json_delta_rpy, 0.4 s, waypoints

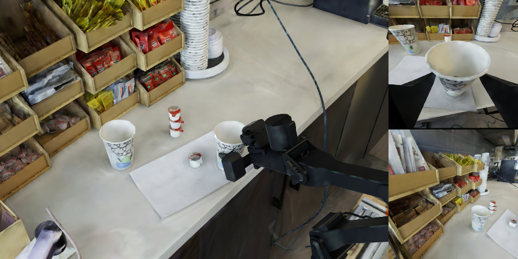R 313 -39 73, 90 -11 -42, -12 -99 0, 86. Camera -169 641 868, 50 -55 -66, -74 -67 0

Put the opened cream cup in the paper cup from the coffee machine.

{"arm": {"position": {"x": -56.5, "y": 8.7, "z": 52.9}, "rotation": {"roll": -0.2, "pitch": 1.7, "yaw": 1.0}}}
